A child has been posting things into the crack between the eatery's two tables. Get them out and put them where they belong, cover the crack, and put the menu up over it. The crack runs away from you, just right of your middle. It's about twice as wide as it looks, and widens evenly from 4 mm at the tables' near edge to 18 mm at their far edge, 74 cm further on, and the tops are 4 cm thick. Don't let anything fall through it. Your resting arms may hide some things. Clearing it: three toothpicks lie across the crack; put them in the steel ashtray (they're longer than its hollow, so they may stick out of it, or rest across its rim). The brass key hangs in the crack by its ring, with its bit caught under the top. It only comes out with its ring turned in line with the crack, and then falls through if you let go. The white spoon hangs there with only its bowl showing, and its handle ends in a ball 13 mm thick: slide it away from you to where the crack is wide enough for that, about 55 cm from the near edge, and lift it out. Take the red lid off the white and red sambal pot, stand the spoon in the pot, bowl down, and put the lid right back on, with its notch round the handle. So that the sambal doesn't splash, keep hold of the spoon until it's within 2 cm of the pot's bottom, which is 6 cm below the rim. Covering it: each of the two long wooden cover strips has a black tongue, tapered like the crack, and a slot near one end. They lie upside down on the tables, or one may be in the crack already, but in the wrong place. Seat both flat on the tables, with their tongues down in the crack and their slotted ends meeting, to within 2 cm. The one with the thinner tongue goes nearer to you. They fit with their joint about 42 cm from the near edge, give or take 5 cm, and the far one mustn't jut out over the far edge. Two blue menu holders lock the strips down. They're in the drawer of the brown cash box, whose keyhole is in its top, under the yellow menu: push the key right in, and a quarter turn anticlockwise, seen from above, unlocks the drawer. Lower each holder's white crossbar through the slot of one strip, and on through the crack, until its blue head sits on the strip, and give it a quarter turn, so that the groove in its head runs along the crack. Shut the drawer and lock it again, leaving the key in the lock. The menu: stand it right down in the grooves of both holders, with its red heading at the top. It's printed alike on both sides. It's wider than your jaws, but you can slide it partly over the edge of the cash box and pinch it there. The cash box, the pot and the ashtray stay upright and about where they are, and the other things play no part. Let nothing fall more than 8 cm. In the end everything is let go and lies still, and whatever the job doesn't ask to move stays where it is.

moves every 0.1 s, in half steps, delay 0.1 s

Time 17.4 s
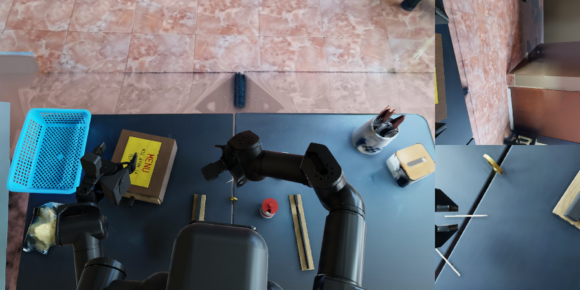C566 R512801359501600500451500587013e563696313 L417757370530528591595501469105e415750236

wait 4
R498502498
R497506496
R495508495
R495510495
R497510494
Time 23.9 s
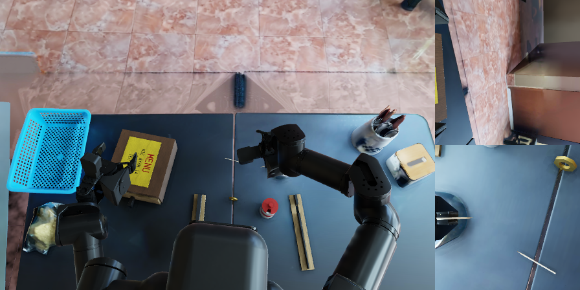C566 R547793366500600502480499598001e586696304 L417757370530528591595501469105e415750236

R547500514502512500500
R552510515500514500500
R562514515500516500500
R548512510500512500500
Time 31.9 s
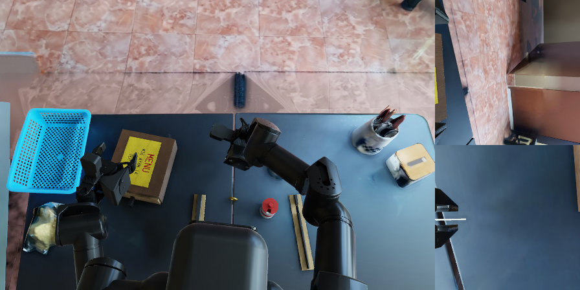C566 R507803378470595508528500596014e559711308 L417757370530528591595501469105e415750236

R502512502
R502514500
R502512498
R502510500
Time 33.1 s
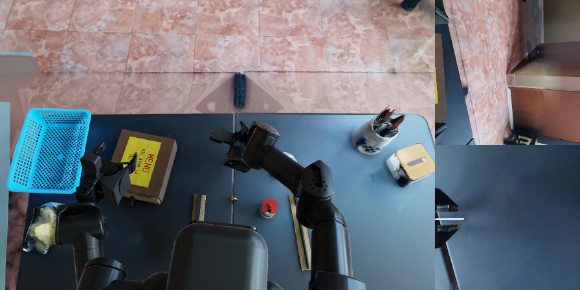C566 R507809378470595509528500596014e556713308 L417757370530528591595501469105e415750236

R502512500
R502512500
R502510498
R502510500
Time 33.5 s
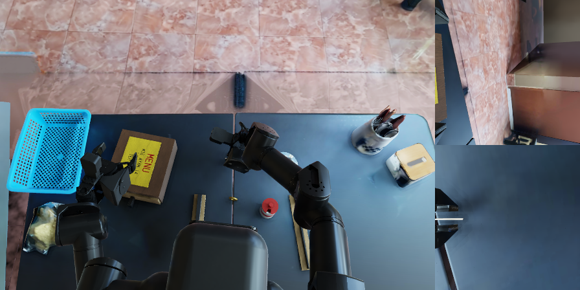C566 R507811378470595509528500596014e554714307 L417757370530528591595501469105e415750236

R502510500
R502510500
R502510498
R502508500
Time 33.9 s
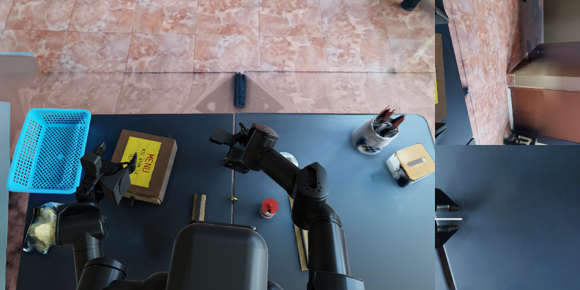C566 R507812378470595509528500596014e553715307 L417757370530528591595501469105e415750236

R500500500
R500500500
R503502504
hold
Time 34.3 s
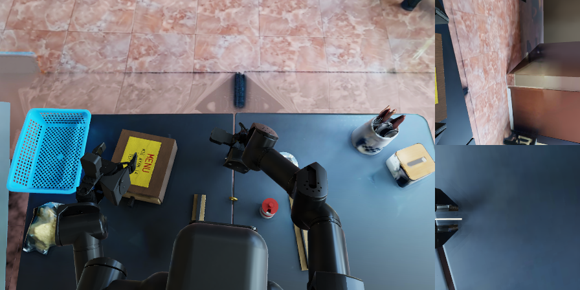C566 R507812378470595508528500596014e553715307 L417757370530528591595501469105e415750236

hold
R502502500500500500486
R502502500500500500486
R502500500500500500492
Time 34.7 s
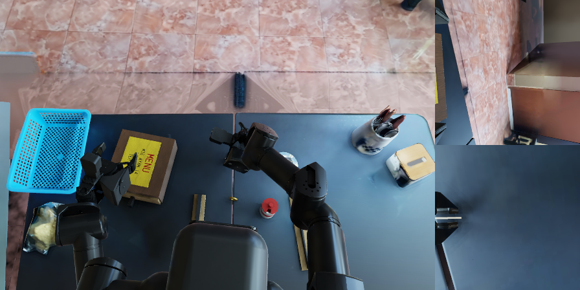C566 R507812378470595508528500596000e553715307 L417757370530528591595501469105e415750236

hold
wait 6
R500478500
R500454500
R521434502
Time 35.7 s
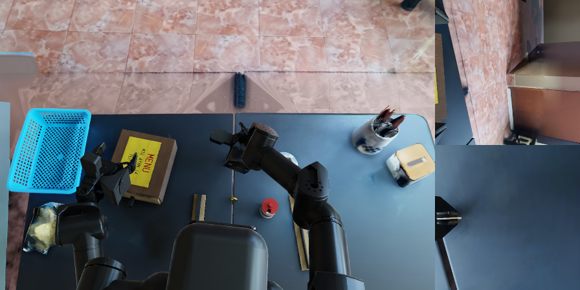C566 R508808377470595508528501596000e557713307 L417757370530528591595501469105e415750236

R541426503
R565446500
R569464498
R572478493
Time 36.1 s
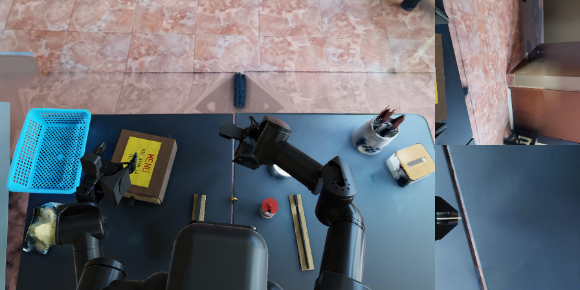C566 R519798377470595508528500596000e570708307 L417757370530528591595501469105e415750236

R544486496
R542486496
R552484493
R576482494
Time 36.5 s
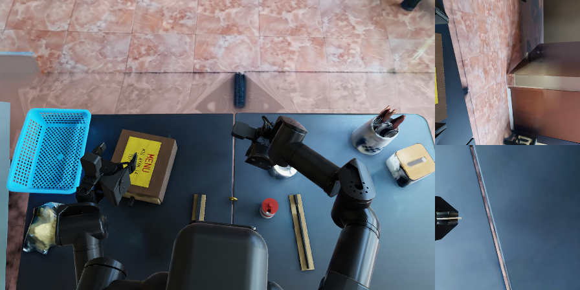C566 R529795376470595508528501596000e579705304 L417757370530528591595501469105e415750236

R548488497
R544486498
R552484495
R576482494500502500500
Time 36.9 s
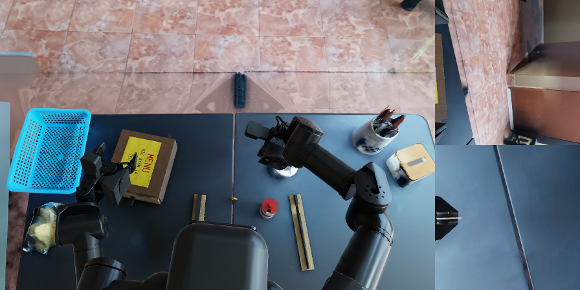C566 R542792374470595508528501596000e587703301 L417757370530528591595501469105e415750236

R548488497
R544500498
R546510496
R562516495
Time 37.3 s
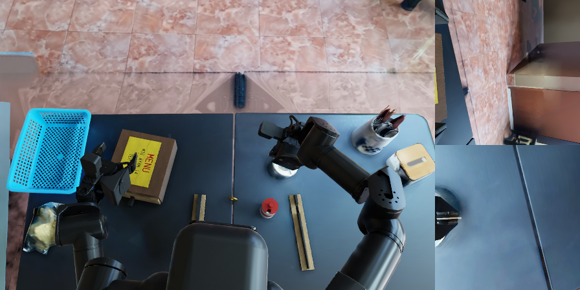C566 R550792374469595508528500596000e592701298 L417757370530528591595501469105e415750236

R550514493
R528508495
R514516498
R508522499
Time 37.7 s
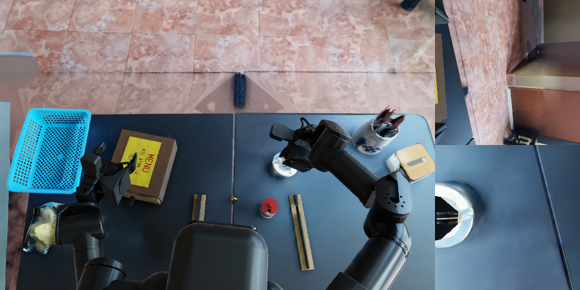C566 R557794373469595509528500596000e594702296 L417757370530528591595501469105e415750236

R506524499
R504520499
R502516500
R502514500
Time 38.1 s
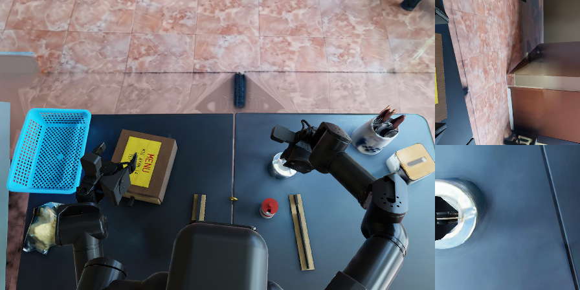C566 R558798373469595508528501596000e593704296 L417757370530528591595501469105e415750236

R502514500
R502514500
R502512500
R500510500
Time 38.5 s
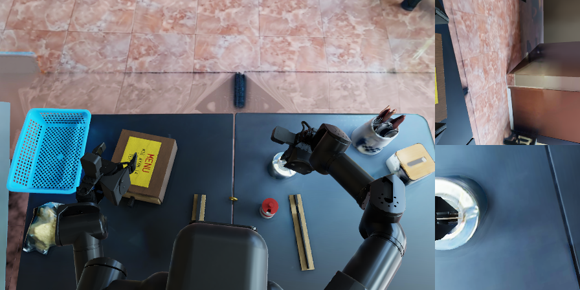C566 R559800373469595508528501596000e593705296 L417757370530528591595501469105e415750236

R500506500
hold
hold
hold
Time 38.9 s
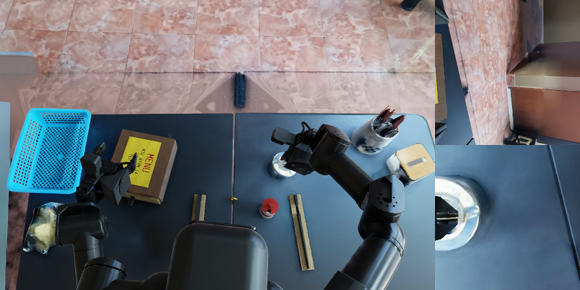C566 R559801373469595508528501596000e592705296 L417757370530528591595501469105e414749236

R498500500500502500515 L498504500497506505460
R498500500500502500515 L496508503494510509460
R496500501500500500512 L493514505489518518460
L493518505486524523478e415468526
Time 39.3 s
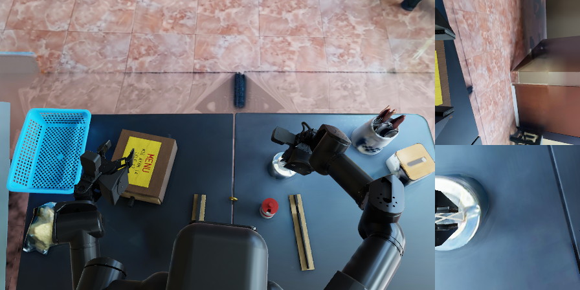C566 R559801373470595508529501596013e592705296 L417758370535534587592505461066e408747239

R498494500 L489520506487526527490e412462528
R500490500 L491524504486526525500
R500466500 L491524504484526525500
R500444502 L491522506484526525500
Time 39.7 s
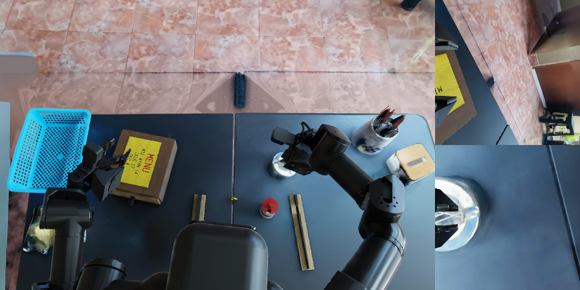C566 R559799372470595508529501596014e593704296 L414762371542549576581516444056e393740245

R499454506 L491520506485526527500
R497478507 L491522506484524525500
R498496500 L489522506486524525500
L489524504484526525500
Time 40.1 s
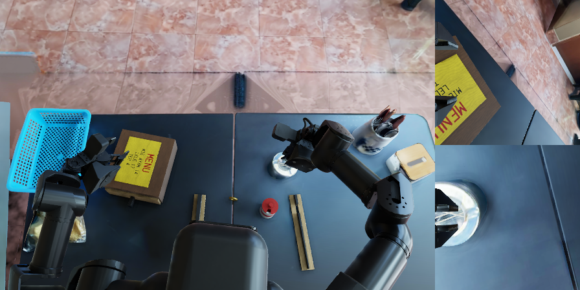C566 R559794373470595508529501596014e595701295 L412766372544564562566523429056e382731254

L489522504484526525500
L489520506487526527500
L491522504487526527500
L491522504484526525500
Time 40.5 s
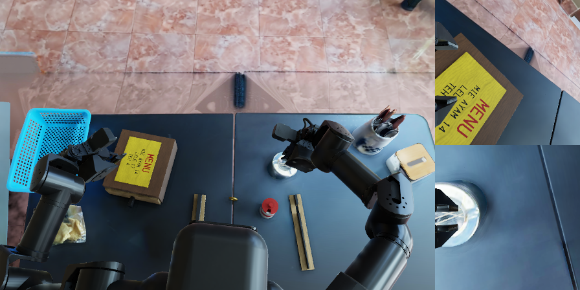C566 R559794373470595508529501596014e595701295 L410770373541578547546526415056e376723263

L489522506484526525500
L487520506484526525500
L487520504484526525500
L487520506487526527500
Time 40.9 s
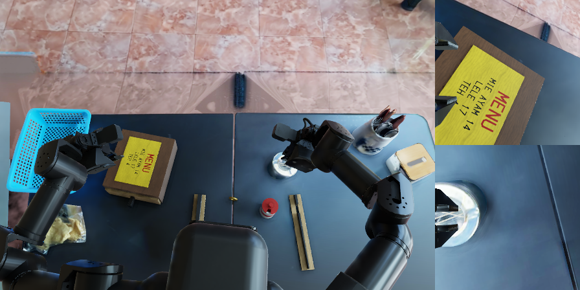C566 R559794373470595508529501596014e595701295 L408774373534589530525522406056e375717273

L487520506487526527500
L489520506486526525500
L491520506486524525500
L489520506486524523500
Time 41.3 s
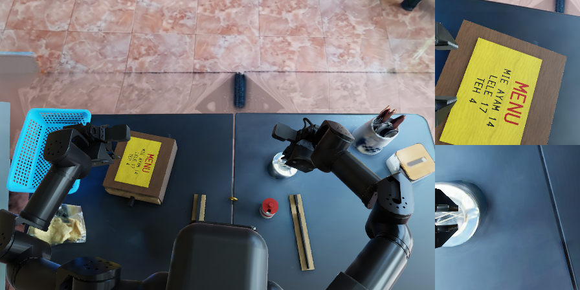C566 R559793373470595508529501596014e595701295 L405778374520597516504515401056e377715282

L495512505490516514500
L492510503492512514500
L494510501492514514500
L496512503492514514500
